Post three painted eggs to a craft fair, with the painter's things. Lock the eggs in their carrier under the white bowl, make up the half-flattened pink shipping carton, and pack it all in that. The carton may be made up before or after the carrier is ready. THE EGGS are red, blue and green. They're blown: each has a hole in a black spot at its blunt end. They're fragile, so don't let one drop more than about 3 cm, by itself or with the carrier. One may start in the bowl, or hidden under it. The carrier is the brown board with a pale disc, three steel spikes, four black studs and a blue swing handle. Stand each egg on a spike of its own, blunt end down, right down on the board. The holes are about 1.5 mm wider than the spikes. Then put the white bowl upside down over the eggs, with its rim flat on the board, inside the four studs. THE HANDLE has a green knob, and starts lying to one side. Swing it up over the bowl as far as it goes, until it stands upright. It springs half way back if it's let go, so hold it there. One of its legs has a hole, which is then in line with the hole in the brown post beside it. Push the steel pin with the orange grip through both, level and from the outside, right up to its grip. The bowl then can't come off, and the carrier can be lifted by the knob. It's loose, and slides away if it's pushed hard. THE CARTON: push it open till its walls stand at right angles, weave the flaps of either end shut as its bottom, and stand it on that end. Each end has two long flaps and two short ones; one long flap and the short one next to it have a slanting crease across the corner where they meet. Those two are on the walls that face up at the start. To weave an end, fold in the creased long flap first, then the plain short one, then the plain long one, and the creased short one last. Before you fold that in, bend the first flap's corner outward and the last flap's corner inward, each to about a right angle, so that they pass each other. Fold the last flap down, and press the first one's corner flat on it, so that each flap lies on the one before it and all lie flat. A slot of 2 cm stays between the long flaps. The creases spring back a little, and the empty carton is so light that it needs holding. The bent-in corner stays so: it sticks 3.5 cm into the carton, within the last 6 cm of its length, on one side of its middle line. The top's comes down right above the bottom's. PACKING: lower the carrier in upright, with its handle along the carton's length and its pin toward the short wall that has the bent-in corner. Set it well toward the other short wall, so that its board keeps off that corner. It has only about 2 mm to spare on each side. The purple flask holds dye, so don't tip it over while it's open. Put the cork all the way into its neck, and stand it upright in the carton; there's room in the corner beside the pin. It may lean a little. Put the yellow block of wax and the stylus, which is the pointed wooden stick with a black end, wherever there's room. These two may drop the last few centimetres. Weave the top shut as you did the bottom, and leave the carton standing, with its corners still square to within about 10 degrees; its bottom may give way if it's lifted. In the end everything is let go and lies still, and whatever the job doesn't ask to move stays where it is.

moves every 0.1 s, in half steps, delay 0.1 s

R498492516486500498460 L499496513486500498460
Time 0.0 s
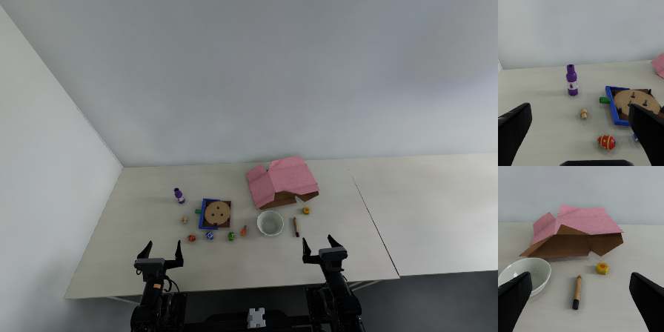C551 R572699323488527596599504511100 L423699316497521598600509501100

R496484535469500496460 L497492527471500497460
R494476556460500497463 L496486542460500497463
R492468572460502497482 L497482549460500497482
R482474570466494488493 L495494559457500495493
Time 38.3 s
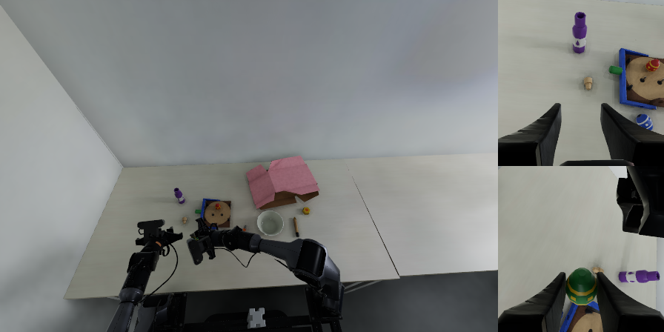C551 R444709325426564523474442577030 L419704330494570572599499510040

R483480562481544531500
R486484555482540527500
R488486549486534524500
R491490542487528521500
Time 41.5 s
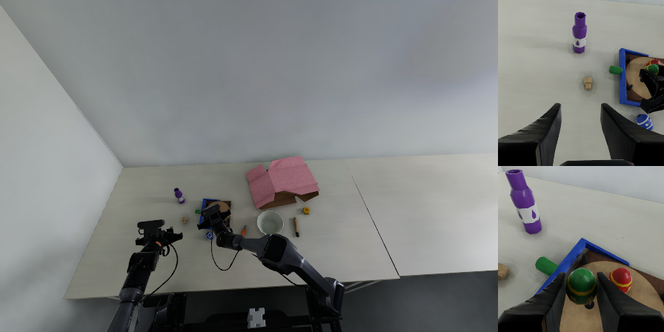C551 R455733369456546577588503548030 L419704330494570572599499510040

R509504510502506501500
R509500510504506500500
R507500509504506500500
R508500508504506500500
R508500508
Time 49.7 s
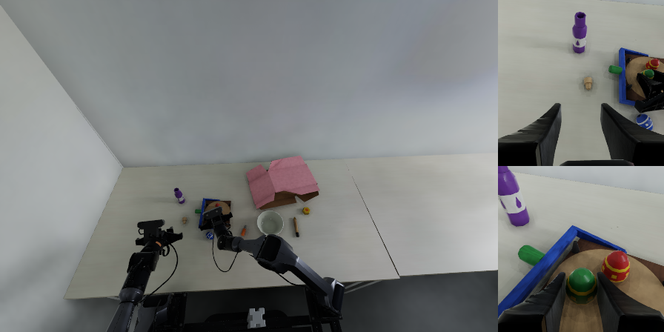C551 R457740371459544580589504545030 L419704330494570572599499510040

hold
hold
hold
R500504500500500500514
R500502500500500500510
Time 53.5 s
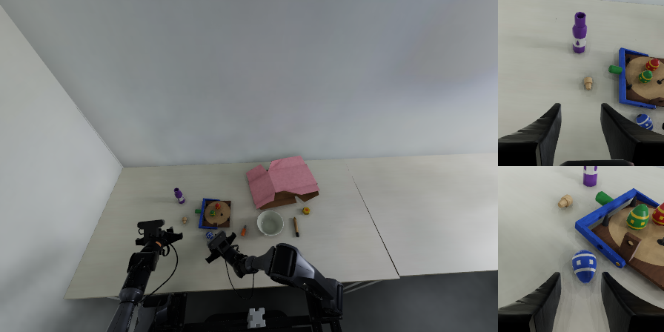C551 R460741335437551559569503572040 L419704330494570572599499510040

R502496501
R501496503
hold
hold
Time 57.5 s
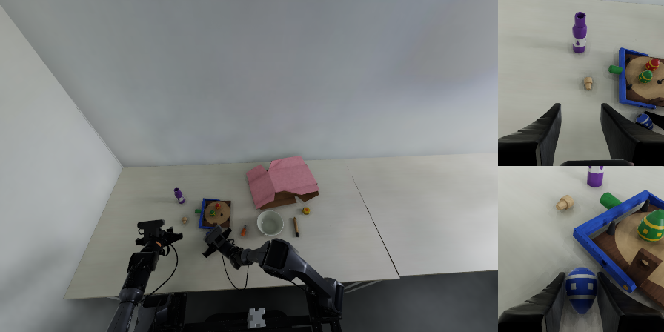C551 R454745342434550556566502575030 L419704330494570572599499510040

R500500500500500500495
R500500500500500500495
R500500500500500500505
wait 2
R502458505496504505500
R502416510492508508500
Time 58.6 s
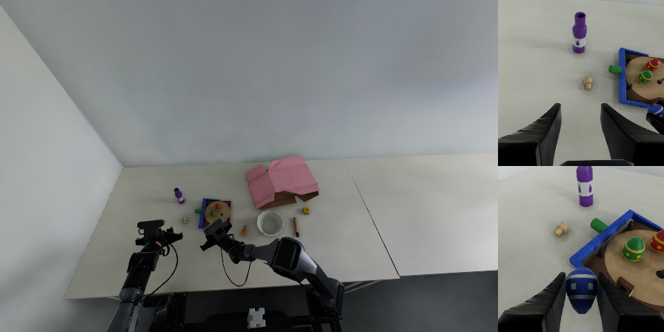C551 R455732345434549557571515569030 L419704330494570572599499510040

R509424530469526533500
R508424527468524535500
R509426525468524535500
R508430523468522535500
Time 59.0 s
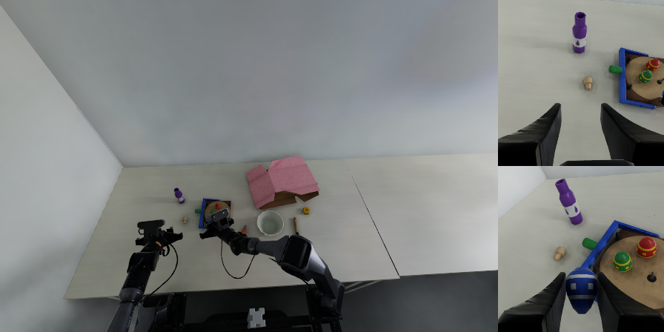C551 R457720351434548558575541552030 L419704330494570572599499510040

R509434519468522535500
R508436518467520534500
R508438516467520534500
R508440516467520534500
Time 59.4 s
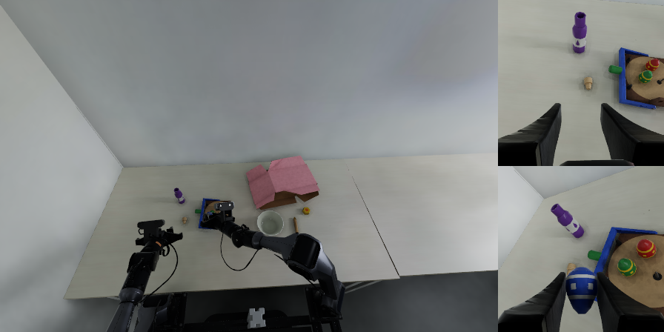C551 R458712354433547558572562533030 L419704330494570572599499510040

R509444515465518533500
R507448514465518533500
R507452514465518533500
R507454514465518531500
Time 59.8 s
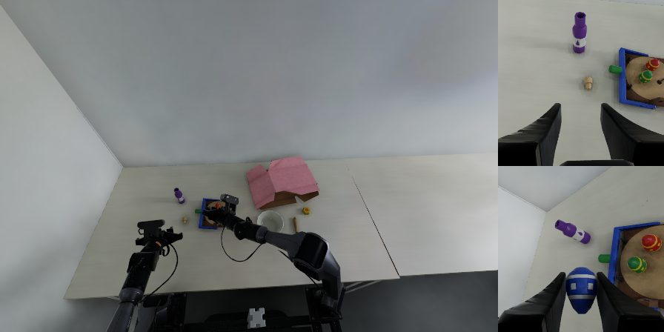C551 R459706356432547556564576514030 L419704330494570572599499510040

R508460512464518530500
R508462512462518530500
R507468509464516529500
R507472509466516525500
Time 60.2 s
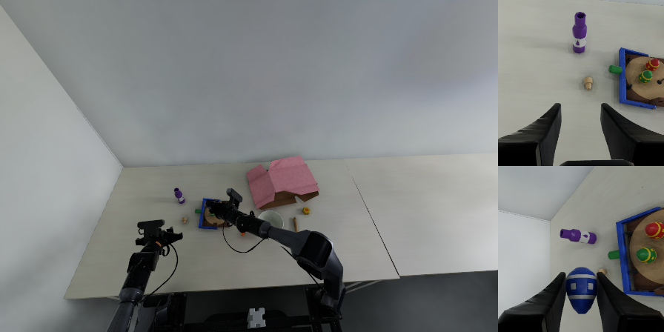C551 R461702359431547554551585491030 L419704330494570572599499510040

R505478509467516523500
R507480509467516523500
R506484511465518522500
R506488511460518523500
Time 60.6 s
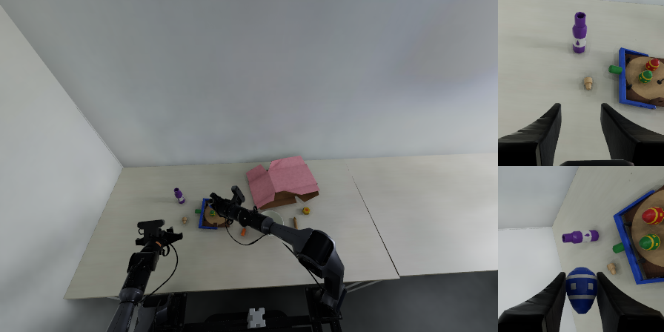C551 R462701361430549551537587468030 L419704330494570572599499510040

R506494511459518522500
R508504512457518519500
R508516512459518515500
R508522512457520515500
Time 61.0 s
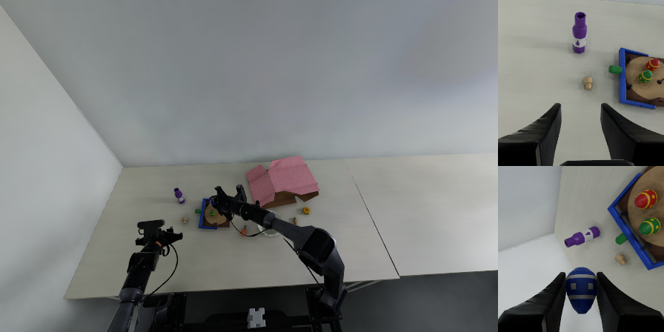C551 R463700363429552548524581447030 L419704330494570572599499510040

R507526509457520515500
R507528509458520513500
R507532509456520512500
R506536511456520512500
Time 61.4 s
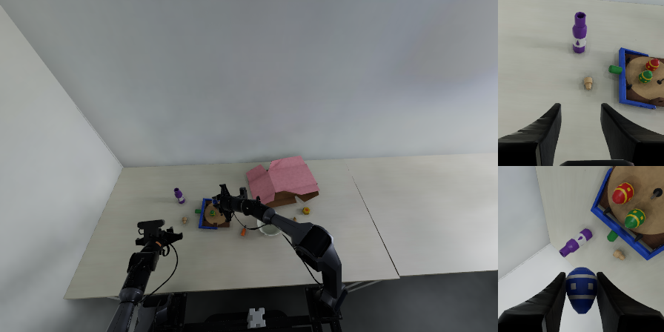C551 R465705365431558544510568427030 L419704330494570572599499510040

R507540509456520512500
R505542509456520512500
R504542506453520513500
R502544505453520513500
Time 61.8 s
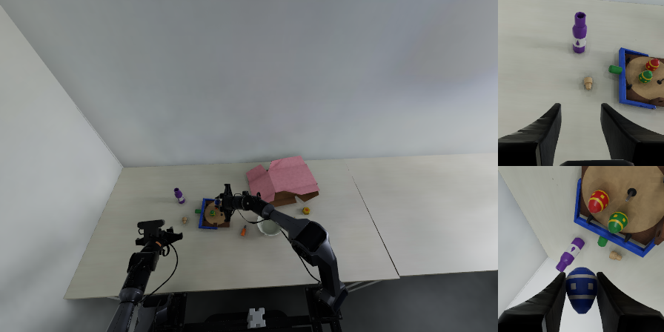C551 R466713367433564536496546411030 L419704330494570572599499510040

R501546503453520513500
R499548502454520511500
R500550500454520511500
R500550500454520511500
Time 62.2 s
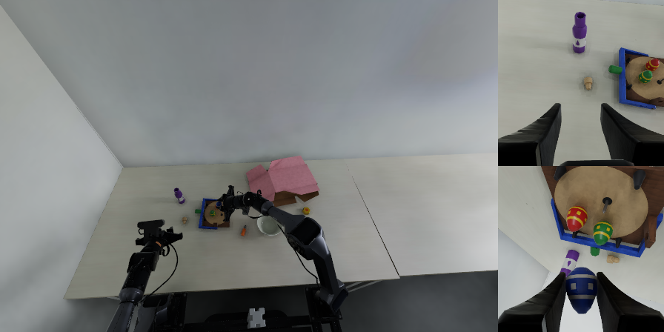C551 R467722367433569528483523404030 L419704330494570572599499510040

R499534497466514510500
R497528497475510507500
R497524497485506505500
R495524496487504505500
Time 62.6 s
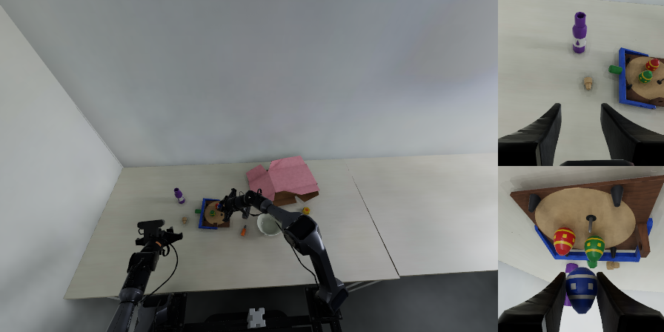C551 R468728368433570523476509403030 L419704330494570572599499510040

R497522497490504504500
R497520497492504503500
R496516498492502503500
R497516497492502503500
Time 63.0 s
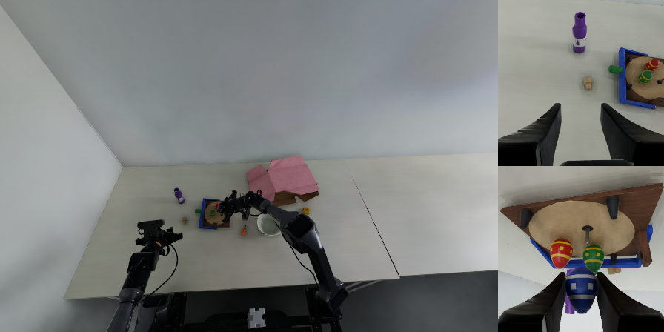C551 R467733367433571521473503404030 L419704330494570572599499510040

R497516497492502503500
R497512497494502504500
R497506497
hold
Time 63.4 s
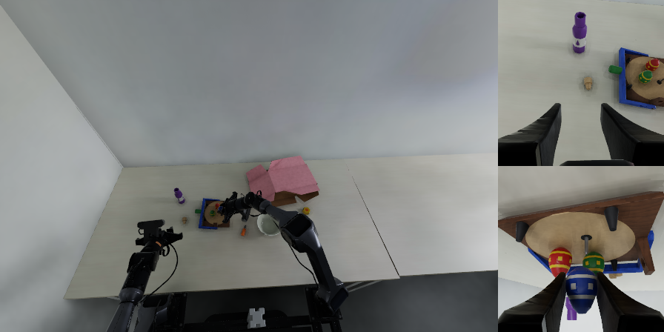C551 R467735368432571520472500404030 L419704330494570572599499510040

hold
hold
hold
hold
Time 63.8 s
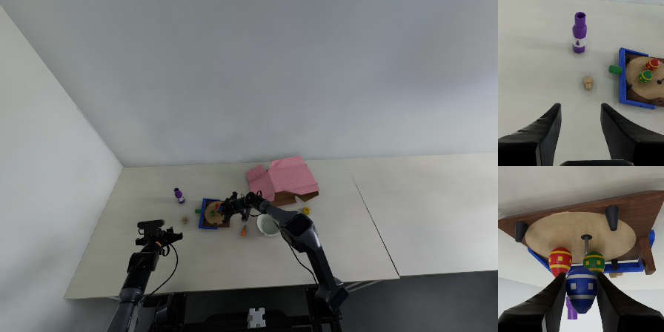C551 R467735368432570520471500404030 L419704330494570572599499510040

hold
hold
hold
hold
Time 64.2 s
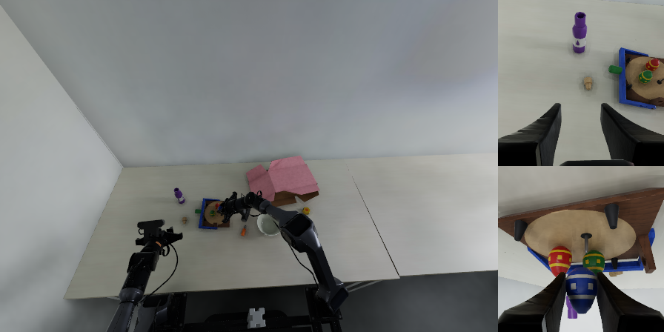C551 R467735367432570520472499404030 L419704330494570572599499510040

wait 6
R501506498
R502510496
R501510498
R503512499501500498500
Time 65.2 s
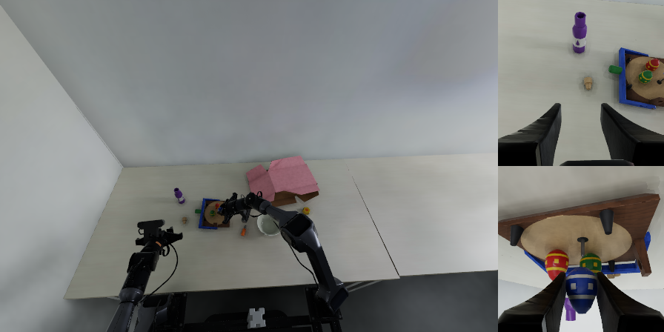C551 R467736367431570519472499404030 L419704330494570572599499510040

R503514499
R502514501
R501510503
R499506502
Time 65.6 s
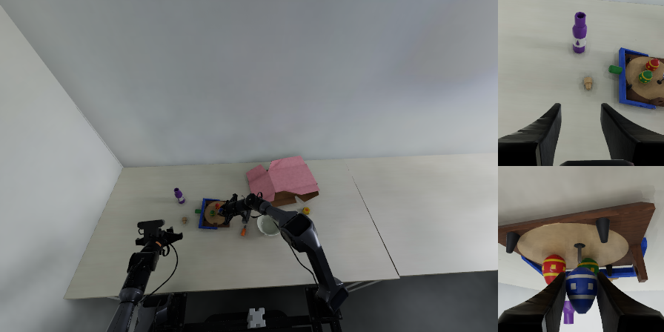C551 R468737366432571518473499404030 L419704330494570572599499510040

R499504502
R498502504
R498502504
R498502504
R498502504
R498502504
R498502504
R498502504
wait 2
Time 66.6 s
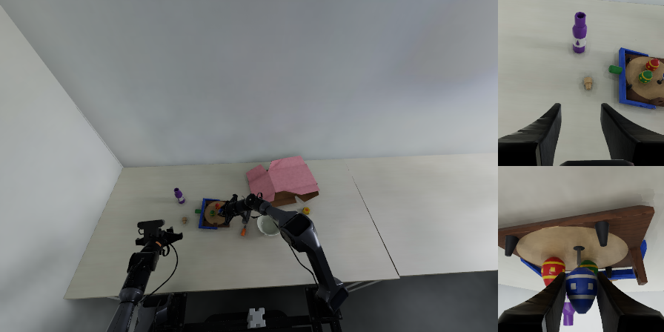C551 R468738366432571518473498404030 L419704330494570572599499510040

hold
hold
hold
hold
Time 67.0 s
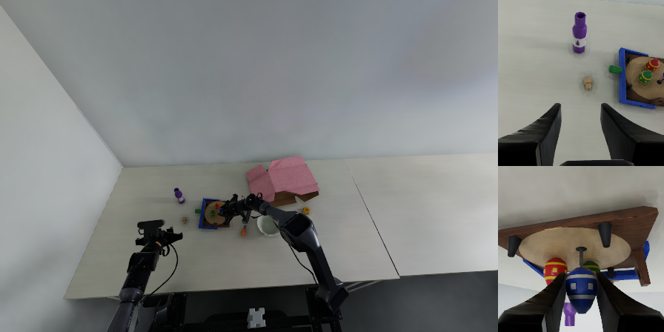C551 R468738366432571519472499404030 L419704330494570572599499510040

hold
R497500501
R496502500
R497500503
R497498503
R497494503
R497494503
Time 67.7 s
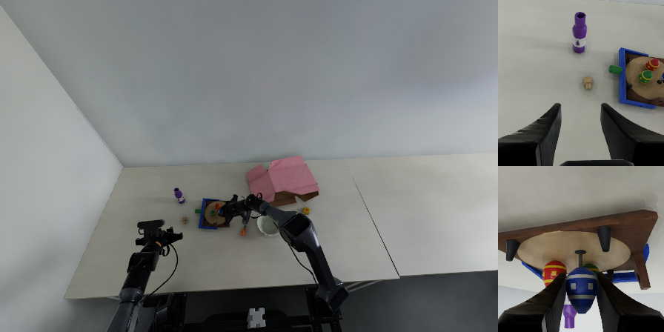C551 R468739366432571519472499404030 L419704330494570572599499510040

R497494503
R497494503
R497494503
R497494503
R497494503
R497494503
R497494503
R498496504
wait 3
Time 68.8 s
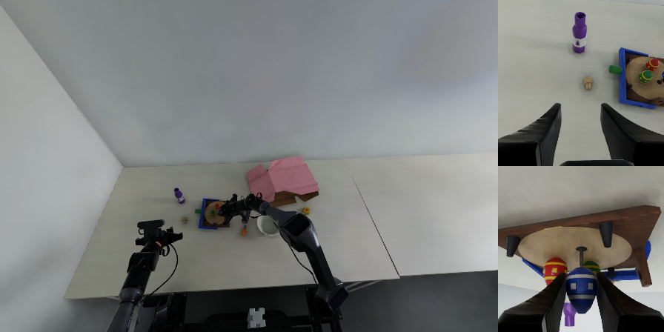C551 R468738366432571519472499404030 L419704330494570572599499510040

hold
R500506500
R500512500
R500512500
R500514500
R500514500
R500512500
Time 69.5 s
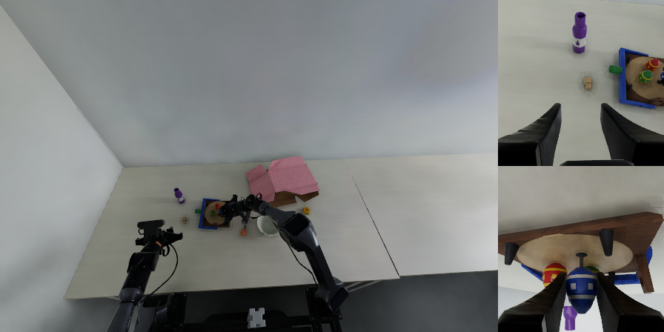C551 R467740366432571519472499404030 L419704330494570572599499510040

R501516498
R501518498
R503518499
R503520499
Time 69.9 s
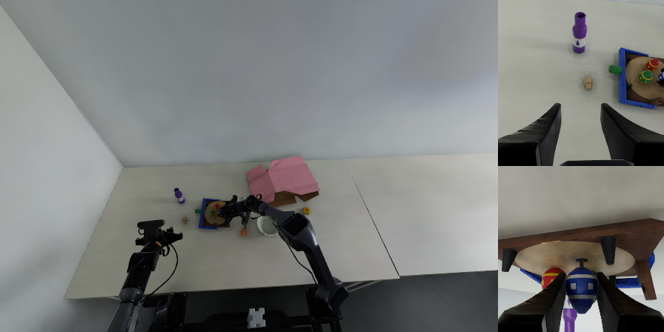C551 R467742366432571519472499404030 L419704330494570572599499510040

R503520499
R503518499
R503514499
R503510499
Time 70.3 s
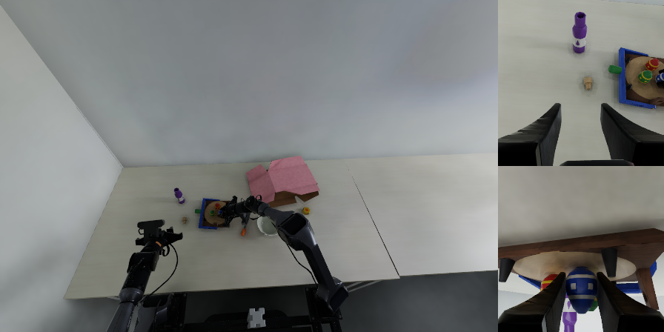C551 R467744367432571519473499404030 L419704330494570572599499510040

R503508499
R503508499
R503508499
R503508499
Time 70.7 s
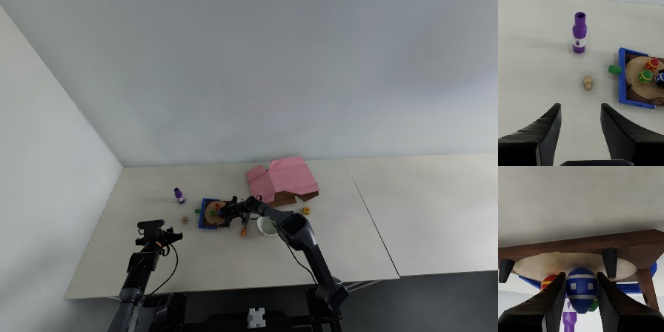C551 R467744367431570519473499404030 L419704330494570572599499510040

R503508499
R503508499
R503508499
R503508499
R503508499
R503508499
R503508497
R503508497
R500500500
hold
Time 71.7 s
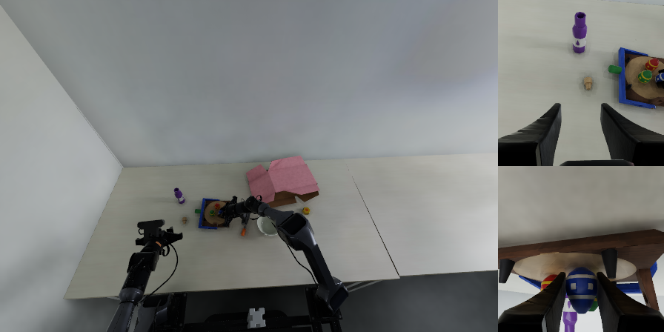C551 R467744367431570519472499404030 L419704330494570572599499510040

hold
hold
hold
R500500500502498501514
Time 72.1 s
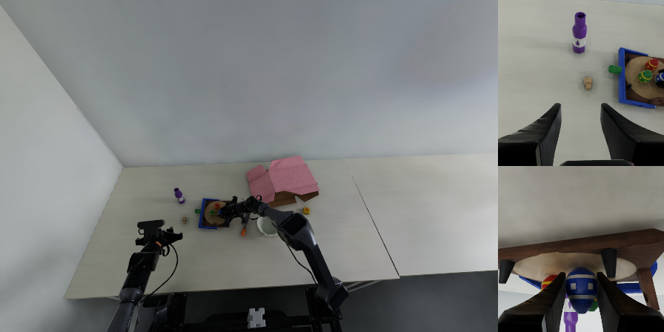C551 R467744367432570519472499404030 L419704330494570572599499510040

R500500500502498501510
R500500500500498500505
hold
R499496497
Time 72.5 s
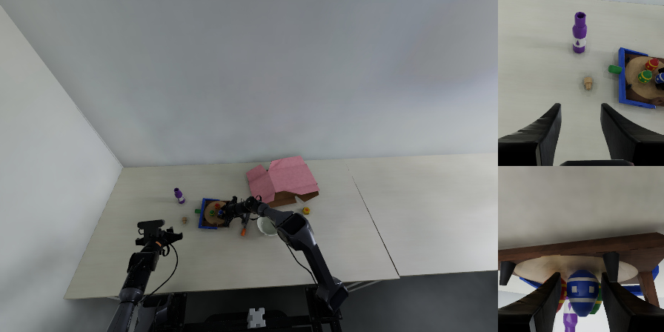C551 R467745367432571519472500404040 L419704330494570572599499510040

R498494499
R513452495
R526408489
R549392481506490496500
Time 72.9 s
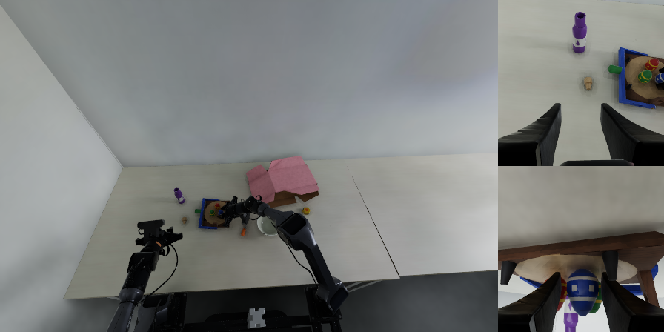C551 R468741367433571520472500404040 L419704330494570572599499510040

R571398475510482491500
R588436469515472485500
R595466464517466481500
R571486469513472484500
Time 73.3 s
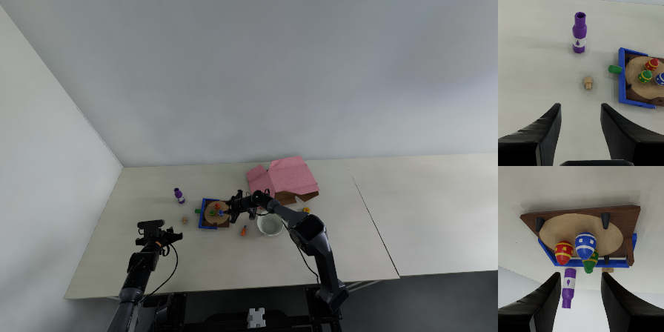C551 R480727364435573520482511402040 L419704330494570572599499510040

R569490468513470484500
R575490466516468483500
R563490472512474486500
R568490472515472485500
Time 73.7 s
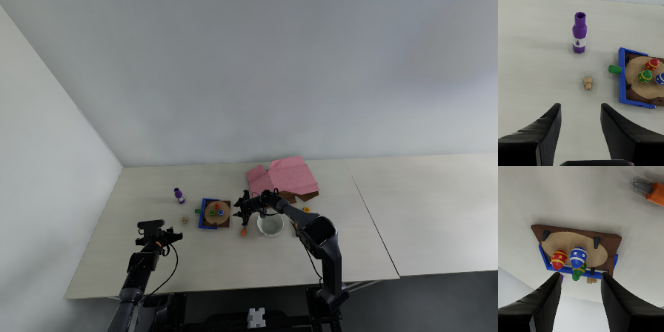C551 R489726361438577517496519402040 L419704330494570572599499510040

R576492469518470483500
R564494470512474486500
R569496470513472484500
R576498469516468483500
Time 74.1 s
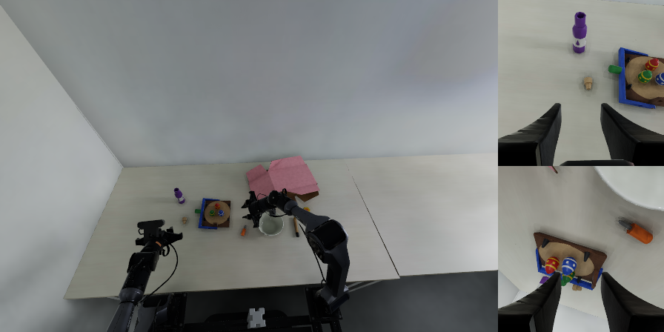C551 R499725358443580517511528405040 L419704330494570572599499510040

R564498470512472486500
R569500470515470485500
R577502467516468483500
R562502470512474486500
